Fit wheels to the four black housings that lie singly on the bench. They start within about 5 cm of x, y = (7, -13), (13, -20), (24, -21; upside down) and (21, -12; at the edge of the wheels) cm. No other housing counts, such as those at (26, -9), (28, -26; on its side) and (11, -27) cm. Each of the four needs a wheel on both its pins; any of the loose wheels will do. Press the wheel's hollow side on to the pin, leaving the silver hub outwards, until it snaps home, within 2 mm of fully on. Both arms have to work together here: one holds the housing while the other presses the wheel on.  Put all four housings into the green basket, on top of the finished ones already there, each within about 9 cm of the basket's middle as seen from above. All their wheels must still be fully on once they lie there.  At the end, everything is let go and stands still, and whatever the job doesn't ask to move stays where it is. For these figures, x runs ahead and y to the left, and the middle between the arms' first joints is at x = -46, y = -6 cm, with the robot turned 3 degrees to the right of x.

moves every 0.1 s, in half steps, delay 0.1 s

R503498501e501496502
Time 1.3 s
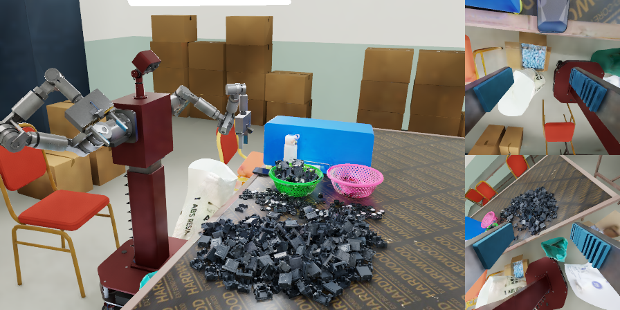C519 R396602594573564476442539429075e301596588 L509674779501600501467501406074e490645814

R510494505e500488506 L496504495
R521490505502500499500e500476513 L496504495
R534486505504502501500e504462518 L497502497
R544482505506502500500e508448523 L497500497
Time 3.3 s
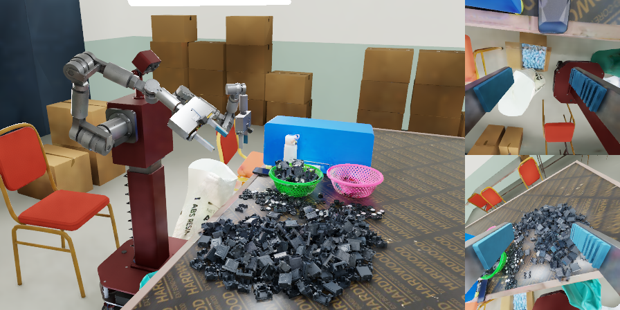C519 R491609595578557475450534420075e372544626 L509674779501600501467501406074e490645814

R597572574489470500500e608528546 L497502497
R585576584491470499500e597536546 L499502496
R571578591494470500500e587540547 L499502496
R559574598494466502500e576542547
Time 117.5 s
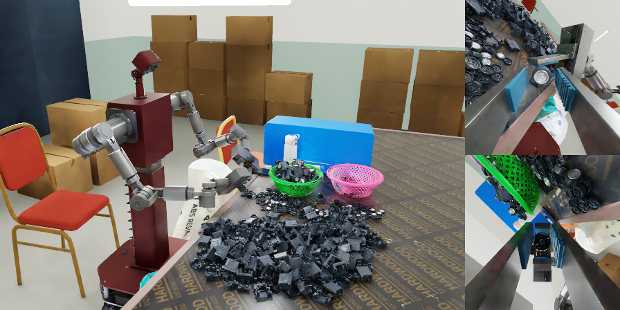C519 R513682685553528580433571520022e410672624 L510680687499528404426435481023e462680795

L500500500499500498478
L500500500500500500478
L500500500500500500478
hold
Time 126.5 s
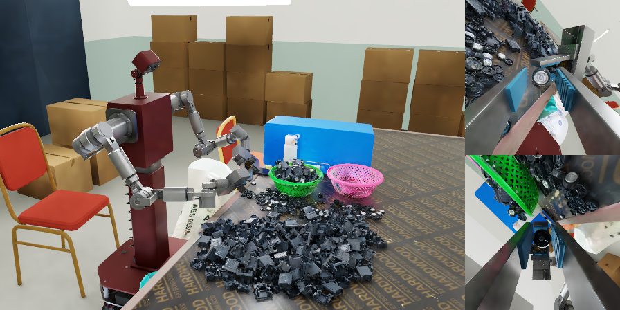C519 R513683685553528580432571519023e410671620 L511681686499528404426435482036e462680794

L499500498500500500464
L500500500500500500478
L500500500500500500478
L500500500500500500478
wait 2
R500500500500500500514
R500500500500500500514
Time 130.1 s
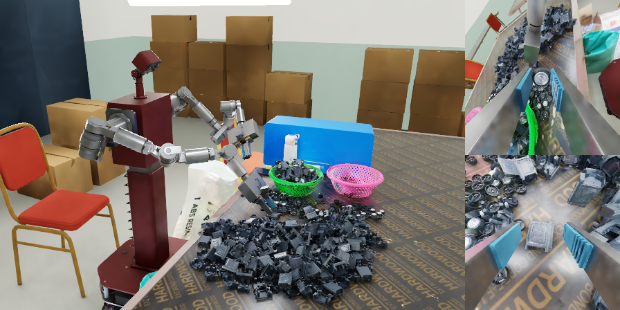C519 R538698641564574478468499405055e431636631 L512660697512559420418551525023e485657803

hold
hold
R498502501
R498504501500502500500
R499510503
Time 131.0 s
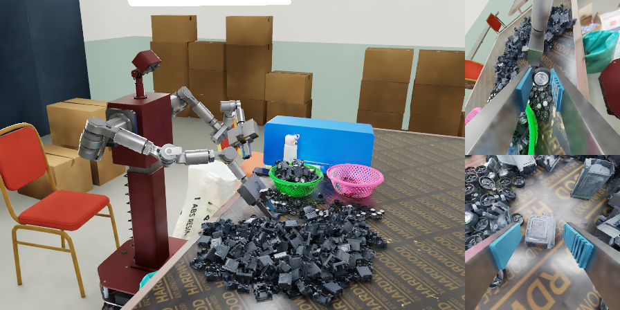C519 R537702642563574477467498406055e431637633 L512660697512559420418551525023e485657803

R499512503
R500506500500502500460
R500502500500502500460
R500500500500500500460
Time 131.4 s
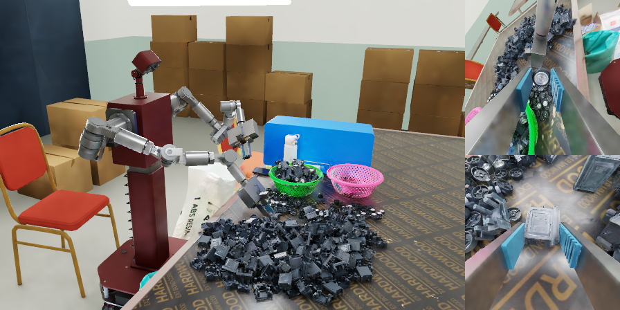C519 R537705642563574476466499406041e431637635 L512660697512559420418551525023e485657803

R500500500500500500460
R500500500500500500460
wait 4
R500490500
R500480500
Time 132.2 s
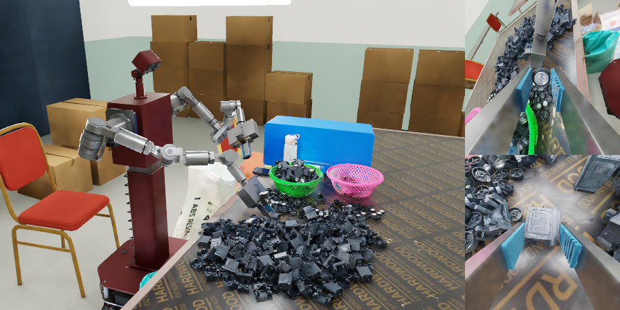C519 R537704643563574477466499406041e431637634 L512660697512559420418551525023e485657803

R491468503502498499490
R480458509
R447472523500492500490
R419486540500486500490
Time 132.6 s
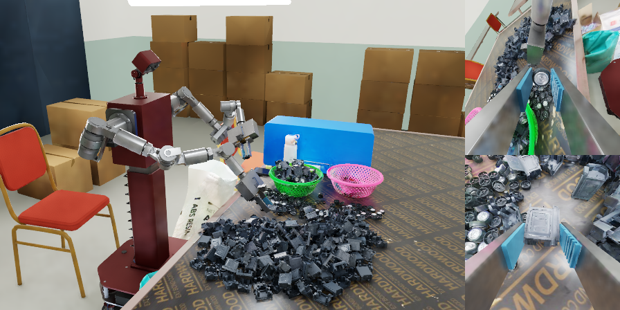C519 R532696648565573480470500405041e429641627 L512660697512559420418551525023e485657803

R401496549500484500490
R391504552500482500490
R410516541500486500490
R434524530500490500490
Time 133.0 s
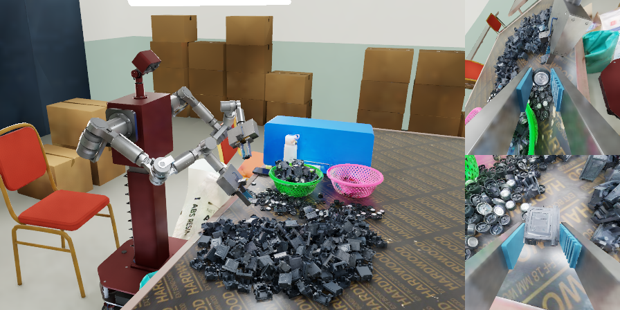C519 R511697658567573488482501402041e424649616 L512660697512559420418551525023e485657803

R466532517
R489540504
R497530499
R500520500
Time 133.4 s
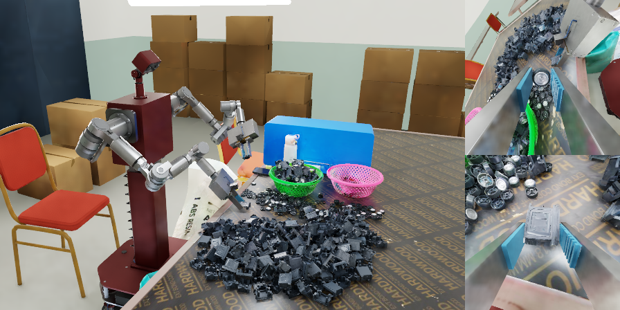C519 R506703660567574490484501401041e421654614 L512660697512559420418551525023e485657803

R500510500
hold
hold
hold
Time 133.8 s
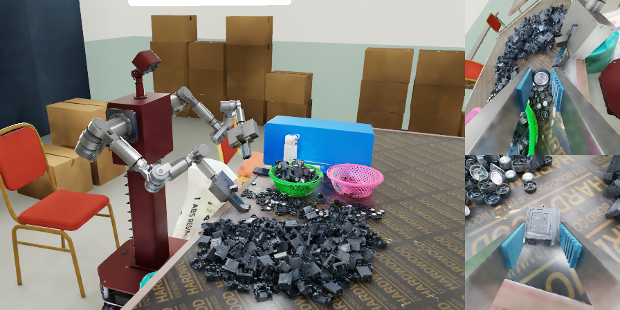C519 R506705660567574489484501401041e421655614 L512660697512559420418551525023e485657803

R500504500
R500506500
R500504500500500500522
R500502500500500500522
R501500502502500499517
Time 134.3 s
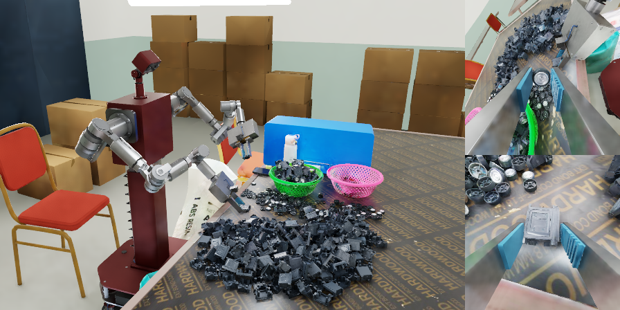C519 R506705660567573489484501401062e420655614 L512660697512559420418551525023e485657803

hold
hold
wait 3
R500490500
R500482500
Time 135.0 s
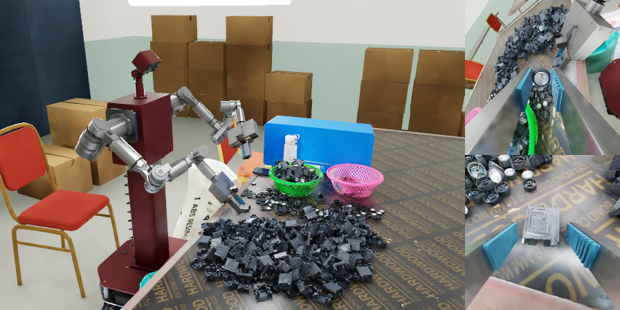C519 R506705660567574490484501401062e421654614 L512660697512559420418551525023e485657803

R500470500500500506500
R502460499502502512500
R509474497506510530492
R514492497508514546492
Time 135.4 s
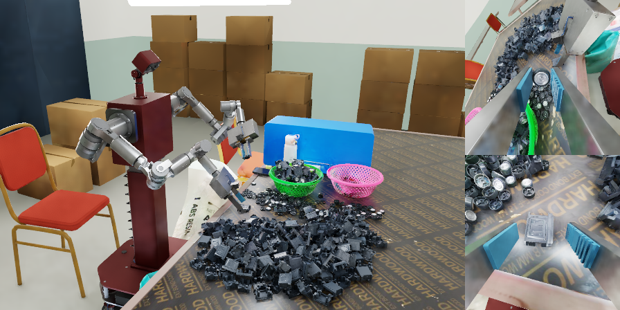C519 R507700658557582489480500402057e424648618 L512660697512559420418551525023e485657803

R510498503508512540500
R508500504506510530500
R505498502504504516500
R501498504
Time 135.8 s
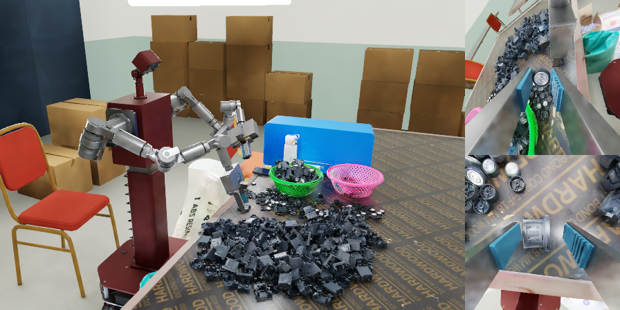C519 R509701657535593489473499404055e430639627 L512660697512559420418551525023e485657803

hold
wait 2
R501500504
R501500504
R502502506
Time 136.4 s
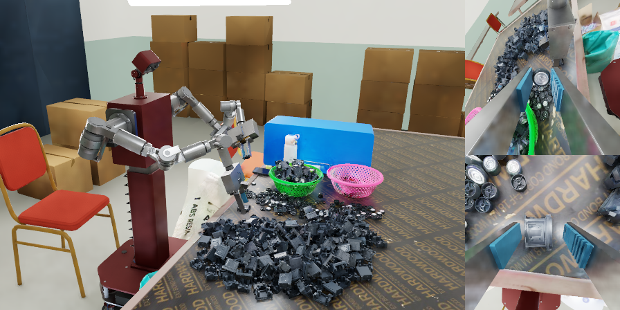C519 R509701658536593489473499404055e431638629 L512660697512559420418551525023e485657803

R503504508500498500500
R503512508
R501518504
R501516502
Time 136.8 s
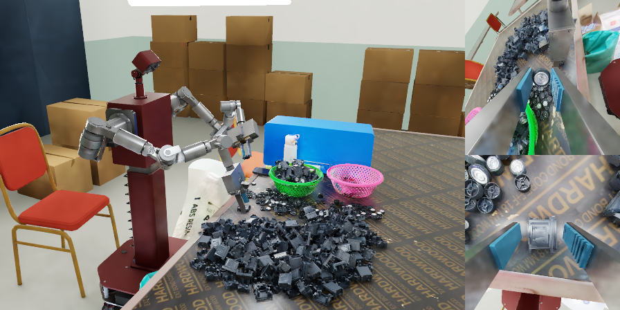C519 R510702659536593490474500403055e431638630 L512660697512559420418551525023e485657803

R500512500
R500506500499498498460
R500502500500498500460
R500500500500500500461
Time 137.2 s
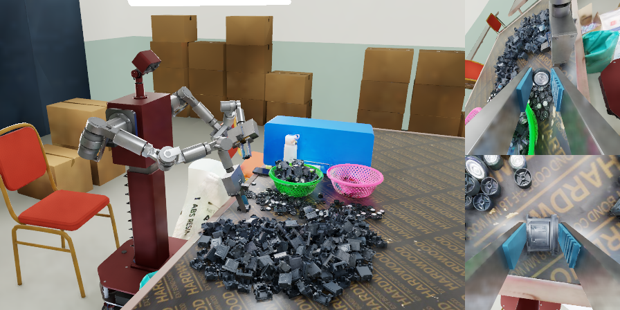C519 R510704660537593490475499403040e430639630 L512660697512559420418551525023e485657803

R500500500500500500461
R500500500500500500461
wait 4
R500490500502504499490
R501480502504506499490
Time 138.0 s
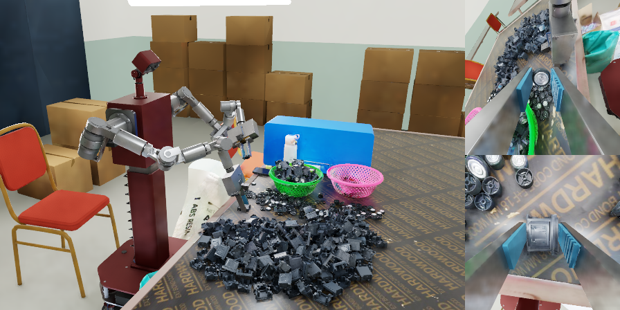C519 R510703660537592490474500403040e430639630 L512660697512559420418551525023e485657803

R505464507517528494490
R507450512532548488490
R509446518546568486490
R509448520557582486490
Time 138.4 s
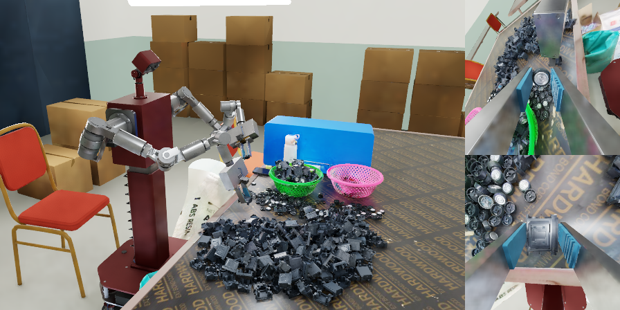C519 R511694663541591496450519416040e430640628 L512660697512559420418551525023e485657803

R508448523560582489490
R508448523563582492490
R510450522564578496490 L502508487
R509454520563572499490 L502514471
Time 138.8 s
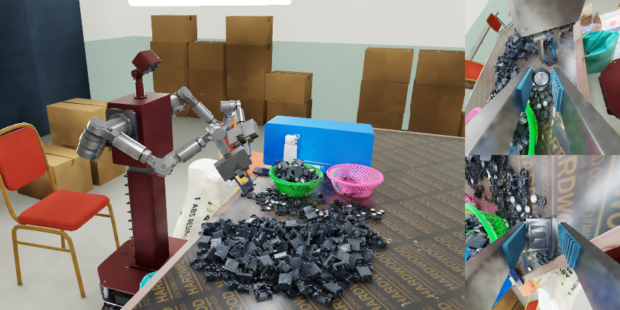C519 R513681668551585511415552489040e428646628 L512661697512559420417551525023e485658801

R506466517547552500490e496512501 L502526446496500501490
R502480510529532502490e499502496 L504536428495500504490
R501488504513514500490 L502534435
L503526450
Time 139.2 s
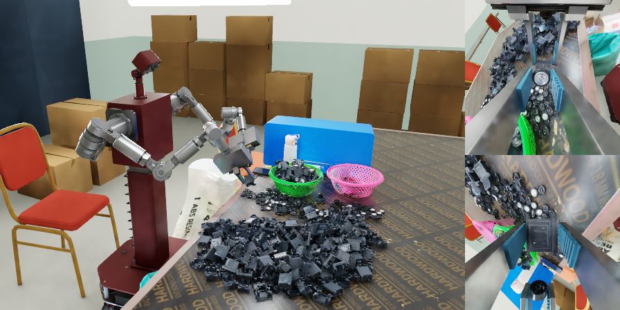C519 R514676671555582518417550525040e427648628 L513668684511558419417550524023e483660794

L501518468
L500510481
Re503492490 L501504491
Re503492490
